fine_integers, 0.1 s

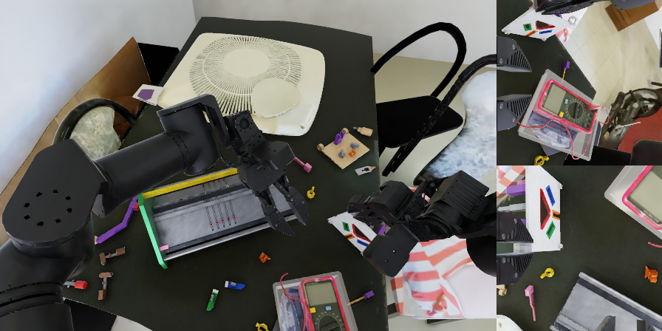R 393 -207 164, 40 7 -91, 69 63 35, 12. L 370 -53 187, -53 -46 -71, -50 85 -17, 30. Camera 142 78 750, 57 -8 -82, -13 -99 0
39263,-20720,16377,11790,25115,3359,1217,37034,-5271,18703,5606,-23477,4502,2993

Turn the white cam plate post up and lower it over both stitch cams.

38114,-19533,16158,9727,25052,3426,0,37134,-5910,18840,7365,-22277,4675,3028
